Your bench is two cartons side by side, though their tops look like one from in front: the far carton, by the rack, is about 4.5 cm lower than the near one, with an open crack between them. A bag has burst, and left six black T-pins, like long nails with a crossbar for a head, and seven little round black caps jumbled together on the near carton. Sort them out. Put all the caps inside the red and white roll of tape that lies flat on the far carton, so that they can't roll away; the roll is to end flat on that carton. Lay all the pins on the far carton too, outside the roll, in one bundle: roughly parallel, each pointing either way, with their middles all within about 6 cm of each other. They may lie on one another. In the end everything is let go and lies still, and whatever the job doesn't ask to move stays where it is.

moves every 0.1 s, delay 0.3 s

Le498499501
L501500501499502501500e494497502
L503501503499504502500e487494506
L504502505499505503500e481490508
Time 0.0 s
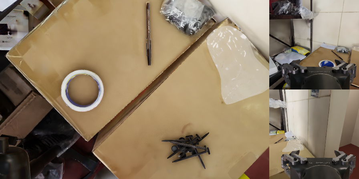C595 R624631213478526594597496524102e638641056 L460638214529528591595501470102e438641060

L506503506498506504500e475486511
L509504506496508506500e470482515
L510504507496510507500e466478519
L510504508496511507500e464474523
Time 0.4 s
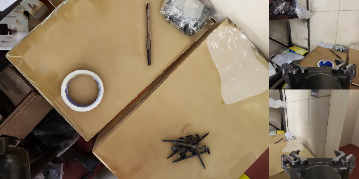C595 R624631213478526594597496524102e638641056 L462639215534531589593505463102e430637064

L510505509495512507500e462469526
L512505509494512508500e462464531
L512505510494513510500e463460535
L514505509494514511500e466456540
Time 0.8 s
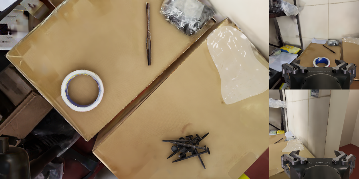C595 R624631213478526594597496524102e638641056 L466640218544540580585511448102e416626073

L515504510493514511500e469452544
L517504510493514511500e474448548
L517503511493514512500e480445552
L518503510492514513500e487443555
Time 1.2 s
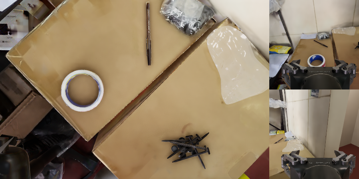C595 R624631213478526594597496524102e638641056 L472641221552553567570518431102e403609089

L521501510492514513500e494441557
L523501510493514513500e502441558
L526500510493514513500e510442559
L526499509493513514500e518442557
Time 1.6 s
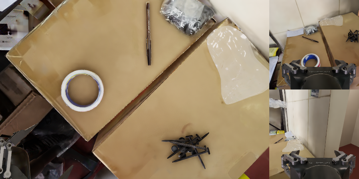C595 R624631213478526594597496524102e638641056 L479641224553569549551520416102e397586111

L529499508494513514500e526445556
L531501505494513514500e533448554
L533502504494512513500e540452551
L535502502494512513500e546456548
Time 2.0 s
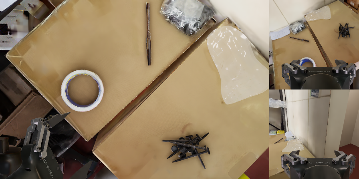C595 R624631213478526594597496524102e638641056 L489640226548581533531520407102e402565132

L536503500495512513500e550461544
L537504499495511512500e553466539
L537505496496511512500e555470534
L536506495496510511500e555475529
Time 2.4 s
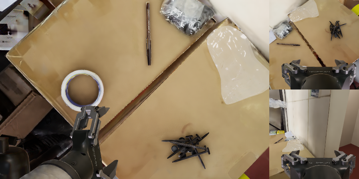C595 R624631213478526594597496524102e638641056 L504640226534592517508515401102e422544153

L535506492496509510500e554480525
L532507492497508509500e551484520
L531508491498508509500e549487516
L528508491498507508500e545491513
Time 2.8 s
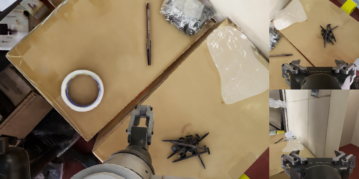C595 R624631213478526594597496524102e638641056 L517641224523597508492510401102e441534165

L524507490498506506500e540493510
L520506492498505505500e533495507
L516505493498504505500e527497505
L512504496499503503500e520499504
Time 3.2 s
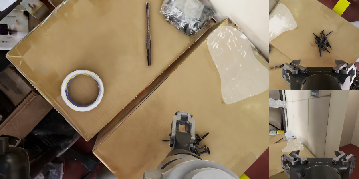C595 R624631213478526594597496524102e638641056 L529644220512599502481505402102e460529171

L507502498e511499502
L503501499e504500501
hold
hold
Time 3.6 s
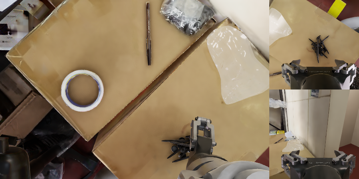C595 R624631213478526594597496524102e638641056 L534645217506600500475501403102e470527173

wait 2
L500509500500500501460
L500519499500500501460
L499525497500500500460
L499525495499500500460e508504504
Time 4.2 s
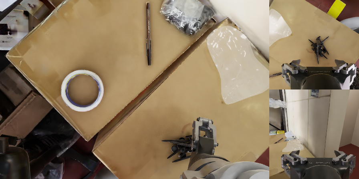C595 R624631213478526594597496524102e638641056 L535646217506600500475502403098e470528173

L499514496499499500460e510498500
L499512498500500501463
L500512500500500500478
L500515497500500500490
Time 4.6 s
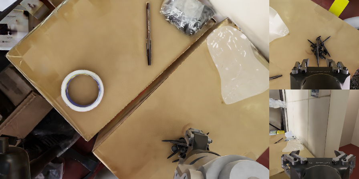C595 R624631213478526594597496524102e638641056 L535654217506600500476501403044e472530176

L499510498
L500507497e506499500
L500508499e508499500
L499508499
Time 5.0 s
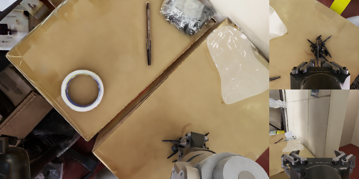C595 R624631213478526594597496524102e638641056 L535659216506600501476502403015e474531177

L499508499
L500508498
L501509498
L501505499
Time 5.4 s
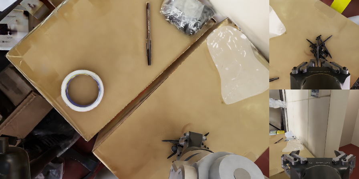C595 R624631213478526594597496524102e638641056 L535662217506600501476502403014e476531177

L500503499
hold
hold
L500501500499500500486
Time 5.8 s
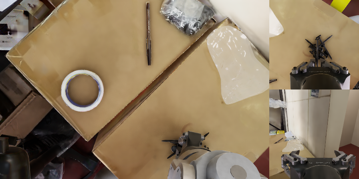C595 R624631213478526594597496524102e638641056 L535664216506600500476502403014e476533178

L500501500499500500486
L500500500500500500492
hold
hold
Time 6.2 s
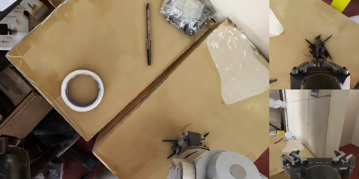C595 R624631213478526594597496524102e638641056 L535664216506600500476501403006e476533178

hold
L500488500
L499477500
L490467512500506500497
L481463522500512499497
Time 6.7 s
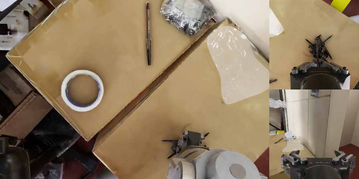C595 R624631213478526594597496524102e638641056 L535664216506600500476501403003e476532178

L476473532501511499497
L475485532501509499497
L475493528500508500497e482514507
L484496519500504500497e482514507
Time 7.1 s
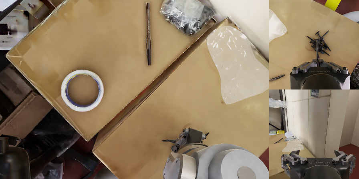C595 R624631213478526594597496524102e638641056 L529650223506600499463501407003e473528174

L489502518500505498497
L484506521500509499497
L474509528500508499497
L483506519500504499497e490515508
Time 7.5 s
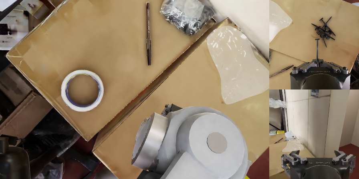C595 R624631213478526594597496524102e638641056 L522649231506600498455501411003e468532176

L483507519500505500497e491517508
L483509522500509499497
L477511527500509499497
L483506518500504500497
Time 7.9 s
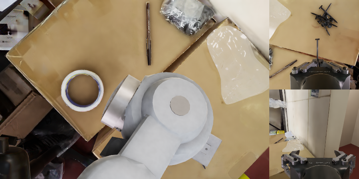C595 R624631213478526594597496524102e638641056 L514652240506600497445501416003e465537179

L483507519500504500497
L480509523500508499497
L475513528500509499497
L483508519500505500497
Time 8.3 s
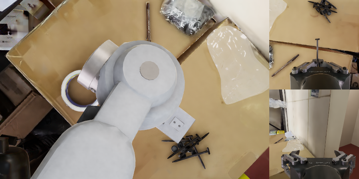C595 R624631213478526594597496524102e638641056 L507656248507600496436501423003e464543182

L485513517500504500497
L485520517500508500497
L482525518500508500497
L489515513500505500497
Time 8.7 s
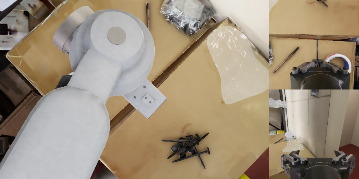C595 R624631213478526594597496524102e638641056 L500660257507600495428501431003e464550186

L495513508
L499516504
L499519501
L499515500e496512502
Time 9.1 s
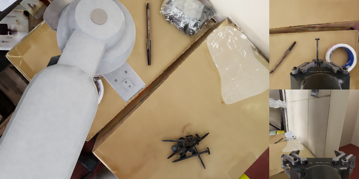C595 R624631213478526594597496524102e638641056 L495668263507600493422501438003e466558189

L499511501e495510501
L501509501500500499497
L499507501
L500506502
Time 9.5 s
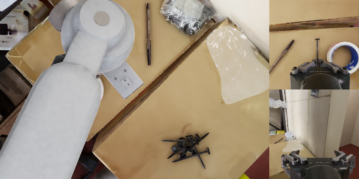C595 R624631213478526594597496524102e638641056 L495675263506600493421501438003e466562190

L500507501
L500508501
L500505501
L500502501e496505500
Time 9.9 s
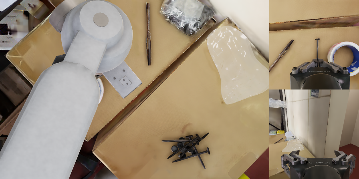C595 R624631213478526594597496524102e638641056 L495677263507600493421501438003e466564190

Le495503500
hold
hold
hold
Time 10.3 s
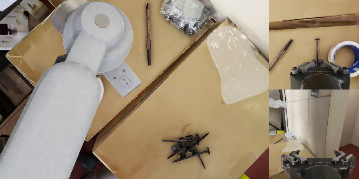C595 R624631213478526594597496524102e638641056 L495679263506600493421501439003e466566191

L499499500500500500514
L499499500500500500511
L501483499500499500509
L503467498500497499500
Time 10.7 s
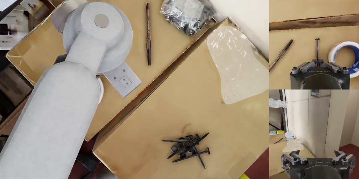C595 R624631213478526594597496524102e638641056 L495679263507600493421501438004e465566191

L514461491501489498500
L522466481500483498500
L528476472499484498500
L527482472499486499500
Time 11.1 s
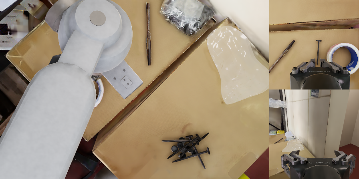C595 R624631213478526594597496524102e638641056 L496671262508600494425502434013e463561189

L521487477499489499500
L522487478499489499500
L523485478499486499500
L522486480500489498500
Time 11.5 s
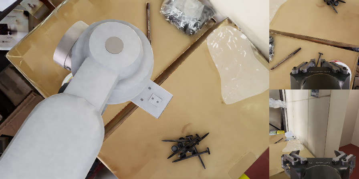C595 R624631213478526594597496524102e638641056 L505661253511599496443503418014e459551185

L521488478500489498500
L523490475499486499500
L523491477500489499500
L523495477500489499500
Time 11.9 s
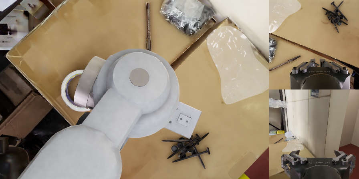C595 R624631213478526594597496524102e638641056 L514656243514599498463503407014e457545181

L525498475499487499500
L523499476499489499500e509485494
L523501476500489499500e511482493
L521503476501487500500
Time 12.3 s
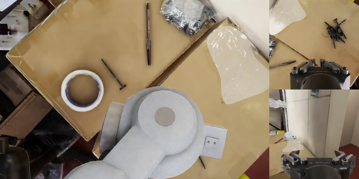C595 R624631213478526594597496524102e638641056 L522653234515599500479503402014e456542179

L519506475499489500500
L523504475499489499500e524476491
L522503478500488500500e534468487
L516503480501490501500
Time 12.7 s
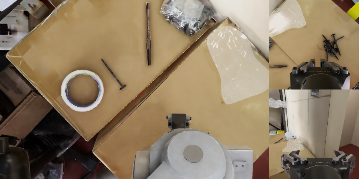C595 R624631213478526594597496524102e638641056 L533653224517598503498503400014e459537177

L506504488500494501500
L506504489500495501500e520485491
L508502491500494500500e524482489
L508502490500495500500
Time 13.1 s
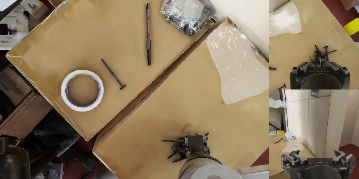C595 R624631213478526594597496524102e638641056 L542654215518598505515502401014e469528173

L504503493500495501500
L504502492500497501500e516490492
L506501493501498500500e517488491
L503501495501497500500
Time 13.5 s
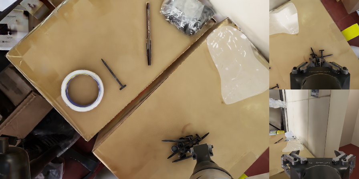C595 R624631213478526594597496524102e638641056 L546655212519598506523501403014e475524171

L502502494500497501500
L503502494500497501500
L503501496
L501500497
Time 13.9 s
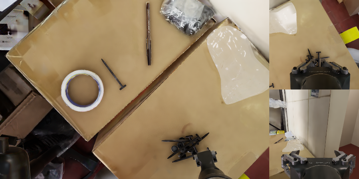C595 R624631213478526594597496524102e638641056 L548655209519598507528501404014e479522169

Le505497497
Le505497497
hold
hold
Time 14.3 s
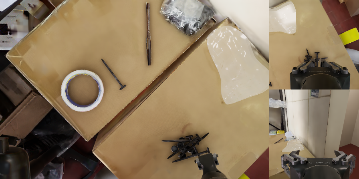C595 R624631213478526594597496524102e638641056 L549655208518598507530502405014e480521169

hold
hold
hold
hold
hold
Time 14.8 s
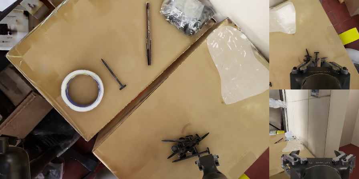C595 R624631213478526594597496524102e638641056 L549655208518598507530502405014e481521168

L502509501
L503516501
L502518501
L502512503
L502510503
L502508502
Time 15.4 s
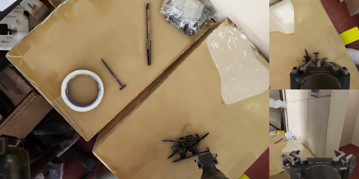C595 R624631213478526594597496524102e638641056 L550660207518598507529502404014e483522170

L502508502
L502507502e496509508
L501508502e495509508
L503506501
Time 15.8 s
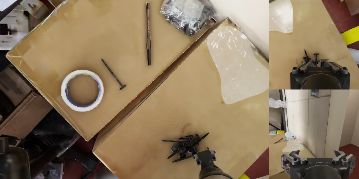C595 R624631213478526594597496524102e638641056 L550663208518598507529502404014e484525172

L502502502
L502500502
L502499502
L502499502
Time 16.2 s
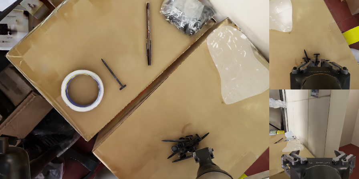C595 R624631213478526594597496524102e638641056 L550666208517598507530502405014e483527174

L502500501
hold
L501500501500500499486
L501500501500500499486
L500500500500500500492
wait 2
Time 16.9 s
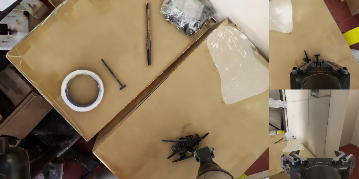C595 R624631213478526594597496524102e638641056 L551666208518598507530502404006e483527174

hold
L500487500
L500475500
L494466508501509500498
L486466514501517501498
L479472522501518501498
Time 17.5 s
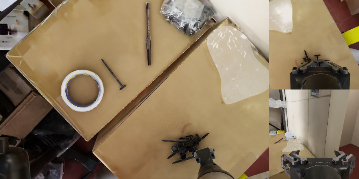C595 R624631213478526594597496524102e638641056 L551663208518598507529502404003e482526173

L477479525501517501498e495494494
L481488519500510501498e499496496
L480494520501510501498
L476500522501515501498
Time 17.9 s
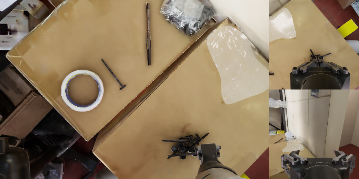C595 R624631213478526594597496524102e638641056 L544652214518598503506502400003e478522170

L478502519500511501498
L480506519500511501498e487516512
L477509521500515502498e483521516
L482508518500510500498
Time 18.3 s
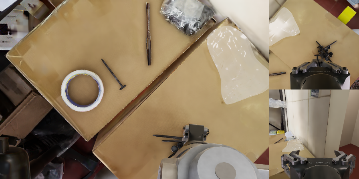C595 R624631213478526594597496524102e638641056 L536649223516599501487503401003e476523170

L484507518501511500498
L478510521500516501498
L479510518500511501498e488520512
L479509519501510501498e485521512
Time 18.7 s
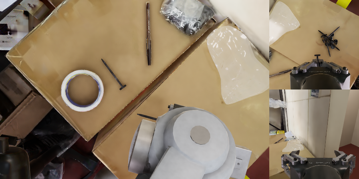C595 R624631213478526594597496524102e638641056 L527652231515599499469503405003e472529175

L480510520500515501498
L483509517500512501498
L480510519501511501498
L477512521500515501498e493522511
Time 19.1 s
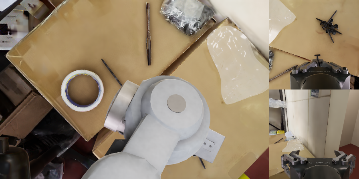C595 R624631213478526594597496524102e638641056 L518657240512599496447503415003e468537180

L479512517500511502498e491522510
L485516515500511501498
L488521513500515500498
L487521510500511501498
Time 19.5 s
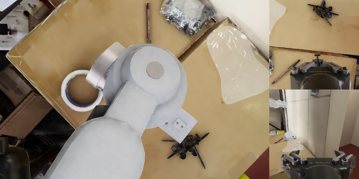C595 R624631213478526594597496524102e638641056 L510661247509599495434502425003e468543183

L493519506500505501498
L498518503
L498520500e494515505
L497516500e492514504
